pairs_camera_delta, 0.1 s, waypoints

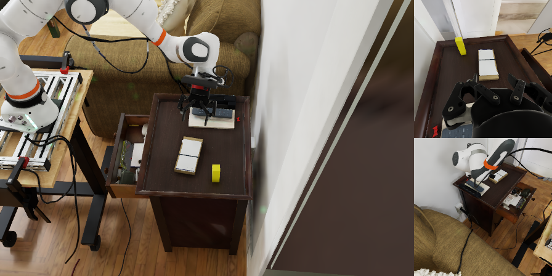R -51 -55 1354, -19 98 7, -97 -20 14, 88. Camera 1141, 0 -60 -80

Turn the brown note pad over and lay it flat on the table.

position x=+0 y=+0 z=+1
